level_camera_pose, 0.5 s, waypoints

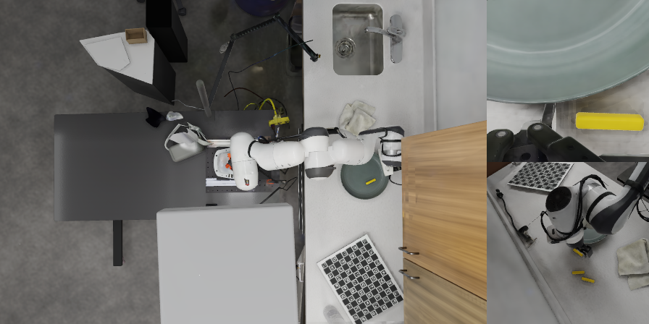R 763 2000 72, -3 100 -2, -26 1 97, 83. Camera 2010, 1 100 2, 100 -1 0
R691999268497600498474501597083

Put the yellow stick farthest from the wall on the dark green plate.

R693998269500600500475500597082
